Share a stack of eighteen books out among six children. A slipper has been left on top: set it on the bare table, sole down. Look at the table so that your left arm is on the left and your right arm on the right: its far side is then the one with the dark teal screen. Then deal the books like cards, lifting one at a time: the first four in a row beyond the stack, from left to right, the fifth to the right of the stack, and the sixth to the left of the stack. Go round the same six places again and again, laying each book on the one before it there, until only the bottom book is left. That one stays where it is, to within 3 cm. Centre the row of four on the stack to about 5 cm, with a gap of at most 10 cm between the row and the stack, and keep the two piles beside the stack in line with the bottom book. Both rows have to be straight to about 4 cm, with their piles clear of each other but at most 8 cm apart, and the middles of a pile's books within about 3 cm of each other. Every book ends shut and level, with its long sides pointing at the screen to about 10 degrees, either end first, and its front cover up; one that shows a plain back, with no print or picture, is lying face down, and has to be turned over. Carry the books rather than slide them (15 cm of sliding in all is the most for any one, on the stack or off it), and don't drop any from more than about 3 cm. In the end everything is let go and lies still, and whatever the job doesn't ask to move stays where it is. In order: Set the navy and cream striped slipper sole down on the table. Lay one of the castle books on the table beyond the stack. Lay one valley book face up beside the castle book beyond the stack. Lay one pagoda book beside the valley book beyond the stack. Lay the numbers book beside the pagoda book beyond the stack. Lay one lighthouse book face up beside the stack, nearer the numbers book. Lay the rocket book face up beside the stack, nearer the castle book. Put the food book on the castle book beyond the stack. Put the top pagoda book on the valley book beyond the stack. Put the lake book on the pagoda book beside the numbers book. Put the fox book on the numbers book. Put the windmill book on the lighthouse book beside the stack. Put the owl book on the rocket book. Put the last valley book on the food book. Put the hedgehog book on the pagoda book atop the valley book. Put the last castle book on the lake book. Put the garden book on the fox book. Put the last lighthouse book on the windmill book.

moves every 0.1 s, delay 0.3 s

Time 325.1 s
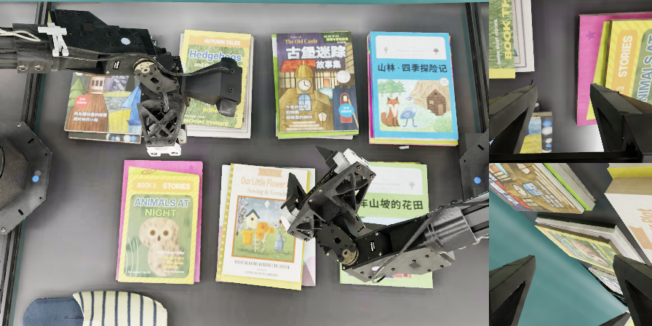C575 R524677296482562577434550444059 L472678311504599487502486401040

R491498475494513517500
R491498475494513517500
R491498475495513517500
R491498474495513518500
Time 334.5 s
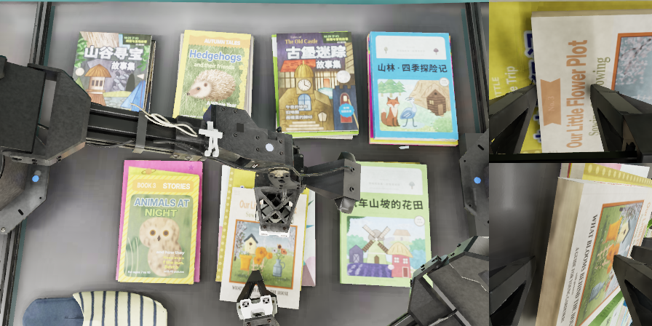C575 R505695249490560580488420558059 L513693283501599489493489401039

R496469498516500508500 L494501489
R496472499517500508500 L493502489
R496472500517500508500 L493503489
R496479501512501507489 L491490495
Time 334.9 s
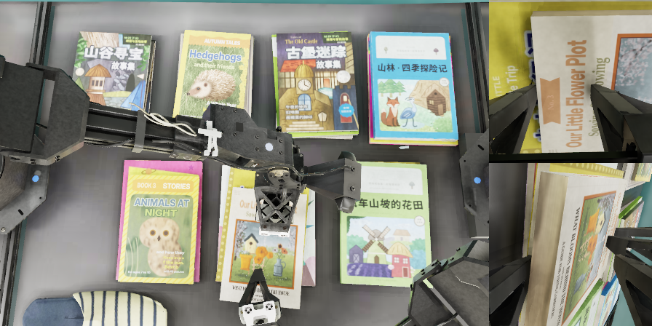C575 R506689249489548587490412547060 L513692283501599489493489401040

R495483501507501507489 L489478502
R495487500503501506493 L490475504
R496491498500500507485 L487471515
R496493496498500507485 L483470525
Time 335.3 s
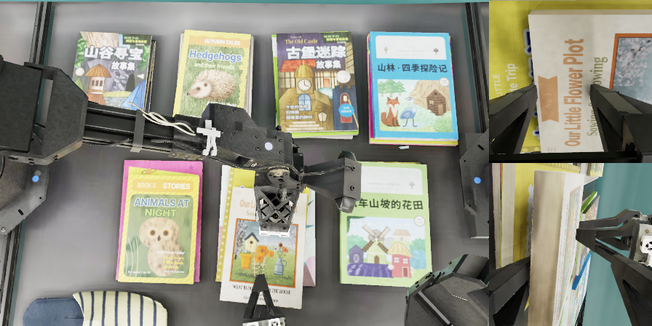C575 R506684249487529595493404528054 L512691283500599489493489401039

R496493497497500506492 L486477523
R496493496497500507463 L480485526
R497495495498500507464 L472491526
R497494494497500507478 L476491522
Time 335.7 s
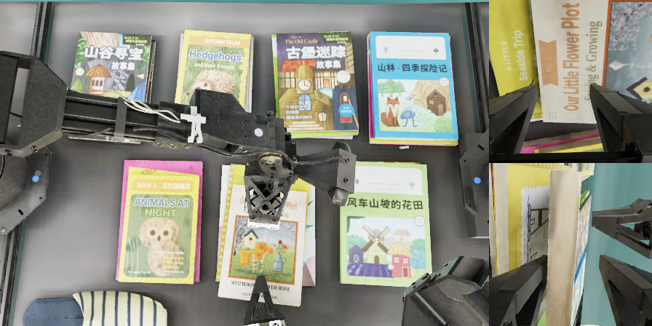C575 R506684249487525596496403525037 L508684286499599489491488401039

R497493495497500506483 L474493524
R497491495497499505483 L469494525
R497490495497499504483 L473495520
R497490495497499504490 L471496521
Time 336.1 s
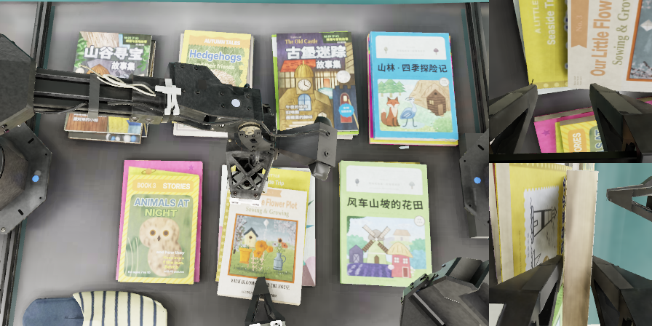C575 R506685249487525596499403525018 L501681294499599489491489401039

R497489495497499504490 L466497520
R497489496497499504490 L470498517
R497488495497499504490 L468499517
R497487495497499504490 L463501516
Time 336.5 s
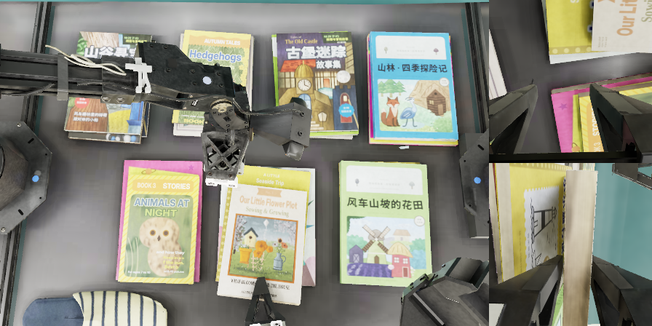C575 R506685249487525596499403525018 L492680301499599489491489401039

R497487495497499504490 L468501514
R497482496497499504490 L466502514
R497476497497499504490 L462504512
R497473497497499504490 L466504511
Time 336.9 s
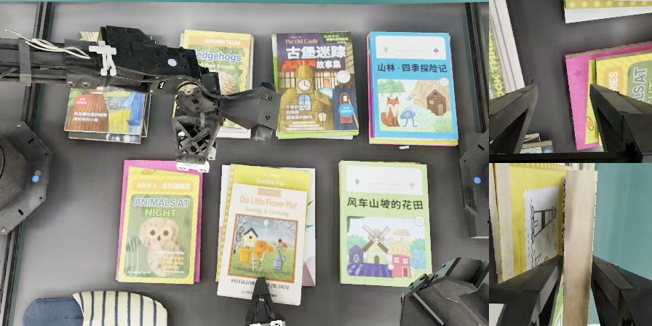C575 R506685249487525596499403525018 L482680306500599489491489401039

R498469501498499505490 L479503507
R499466505498499505490 L489502502
R500464512498499505490 L493502501
R500464518498498506490 L494502500
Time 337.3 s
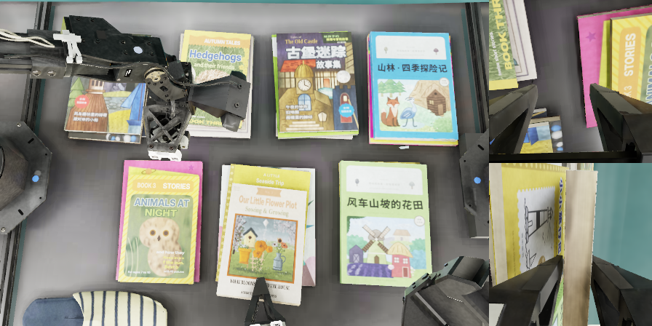C575 R506683249487525596499403525018 L472680310500599489491489401039

R502465524498498506490 L496501500
R504467527498498505490 L498501501
R506468528499498505490
R508470529499498505490
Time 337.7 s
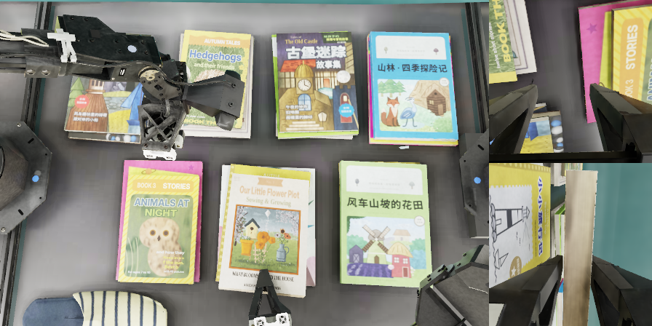C575 R507676253484525596500403525018 L471681310500599488491488401039

R511472529498498505490
R513474530498498505490
R515476530498498505490
R517478531498498504490
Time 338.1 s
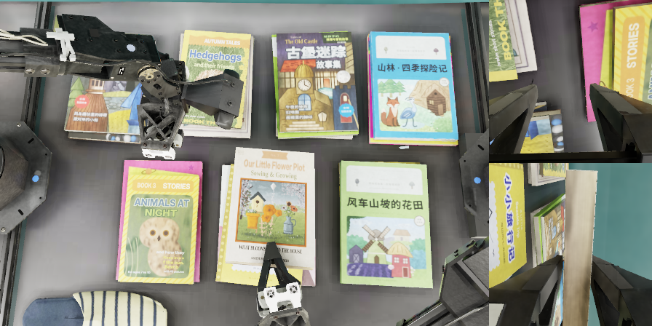C575 R510670263482524595501403525018 L470681311500599488491488401039

R520481531498497504490
R522483532498498504490
R524485533497498503490
R525488532497498503490
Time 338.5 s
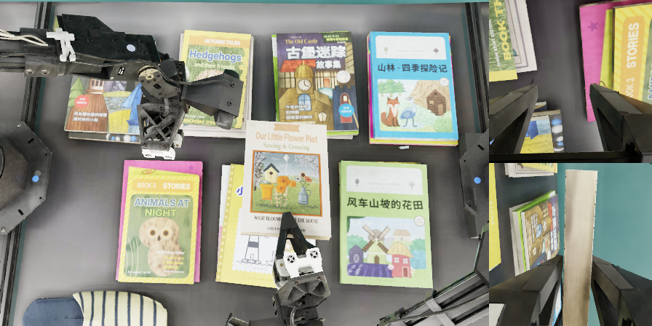C575 R516665274480525595502403526018 L470681311500599488491488401039

R526490532497499503490
R528492531498499502490
R519494522
R520496520498499502490
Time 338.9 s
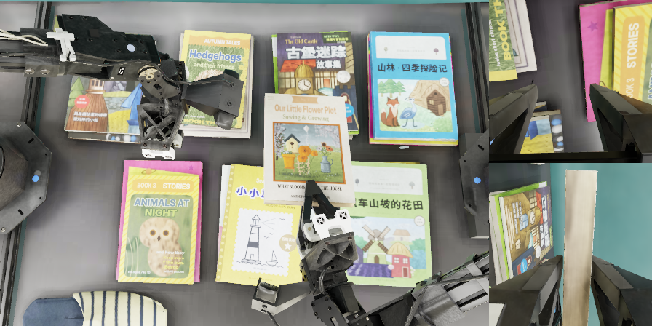C575 R525662285478526594503404528017 L470681311500599488491488401039

R524497523498499502490
R521497520498499502490
R523499522
R526501524498499501490
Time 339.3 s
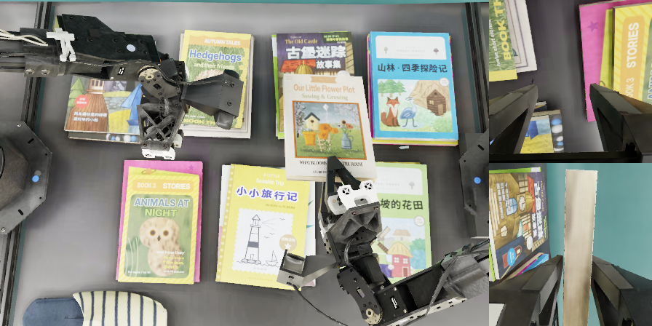C575 R533661293477528593502404529017 L470681311500599488491488401039

R523501521
R525503521498500501490
R528504522498500501490
R526504520
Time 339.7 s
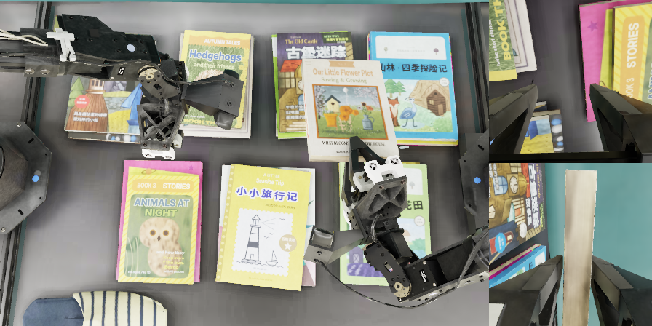C575 R542661301476530592502405531017 L470681311500599488491488401039

R527506520498500500490
R530508522498500500490
R528507520
R530509520498500500490
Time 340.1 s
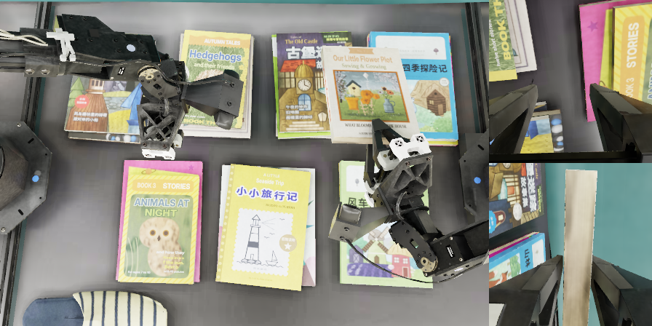C575 R551662308475531592503406533017 L470681311500599488491488401039

R532510521498500499490
R531511520
R531512519498501499490
R531514518
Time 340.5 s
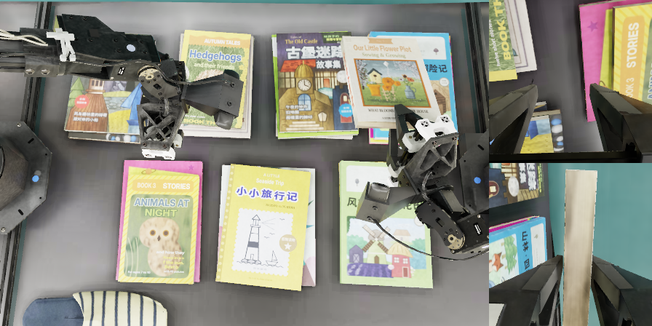C575 R561665315475534591502407536017 L470681311500599488491488401039

R527513516498501499490
R523514513
R517514510
R515513508
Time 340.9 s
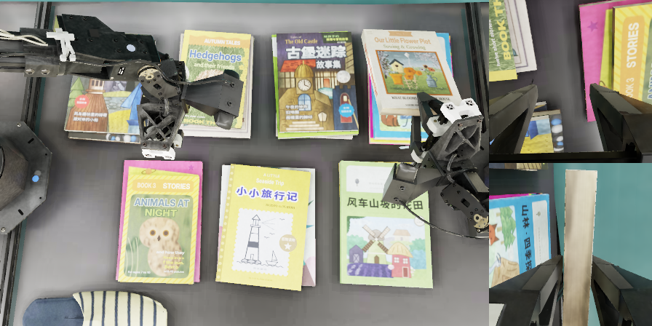C575 R571668321475536590502408538017 L470681311500599488491488401039

R513511507500500498490
R510511505
R507511504
R507511504501501497490
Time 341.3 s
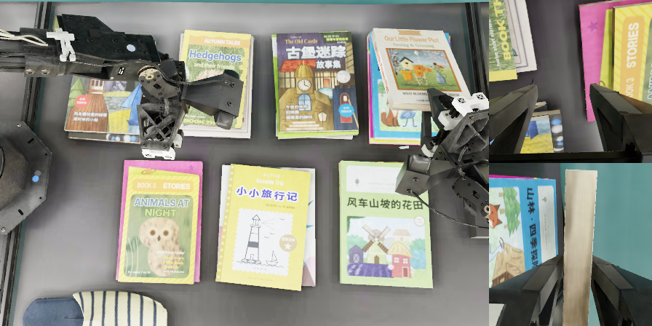C575 R576672324475538589503408540017 L470681311500599488491488401039

R506511503501501497490
R507510503
R507508503
R506505503
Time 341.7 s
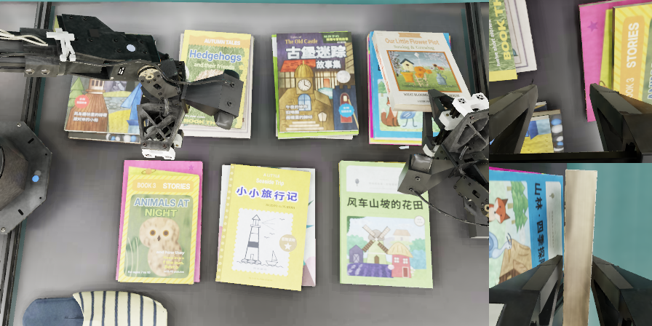C575 R577675324475538589502409540017 L470681311500599488491488401039

R505504503
R505503502
R506503502
R506503503
